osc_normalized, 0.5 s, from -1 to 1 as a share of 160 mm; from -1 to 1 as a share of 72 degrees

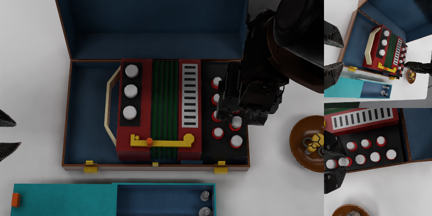R 438 -112 81, 0 1 -100, -13 -99 -1, 18. L 380 248 154, 24 -70 -68, -95 -32 0, 29. Camera 159 0 861, 36 2 -93, 3 -100 -1

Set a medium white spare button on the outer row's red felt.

[-0.006, 0.019, -0.024, 0.000, 0.000, 0.000, 0.88, 0.000, 0.000, 0.000, 0.000, 0.000, 0.000, 0.37]
